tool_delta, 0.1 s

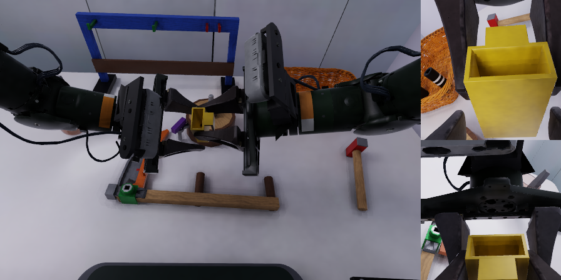R 0 249 252, -92 34 19, 3 -42 91, 36. L -14 287 273, 92 36 15, -3 44 -90, 58. Camera 439, 2 76 65, 100 -3 0

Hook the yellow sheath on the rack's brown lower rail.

R500500500500500500464 L500500500500500500499
